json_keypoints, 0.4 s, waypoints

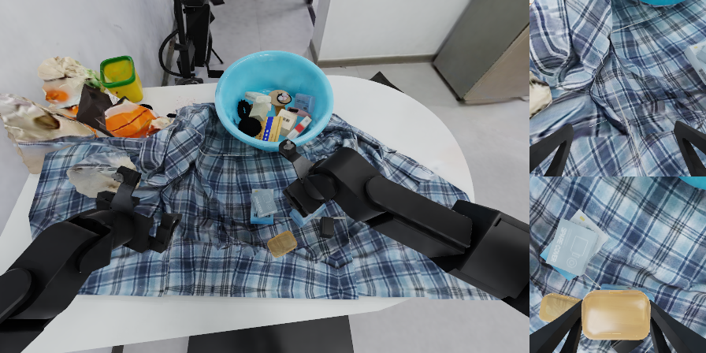R 447 -60 89, 22 21 -95, 67 -74 -1, 60. L 400 245 115, 63 -23 -74, -36 -93 0, 100. Base. Camera 219 24 569, 50 0 -87, 0 -100 0
{"right": {"points": [420.6, -85.0, 203.3, 420.5, -30.0, 89.5, 473.9, -89.4, 88.7]}, "left": {"points": [324.7, 273.0, 204.6, 378.4, 189.0, 114.9, 421.0, 300.9, 115.5]}, "base": [0.0, 0.0, 0.000]}

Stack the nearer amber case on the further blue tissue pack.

{"right": {"points": [413.9, -99.3, 195.6, 420.1, -45.9, 81.6, 466.8, -107.2, 81.5]}, "left": {"points": [324.5, 272.9, 204.4, 378.2, 188.9, 114.7, 420.7, 300.7, 115.3]}}
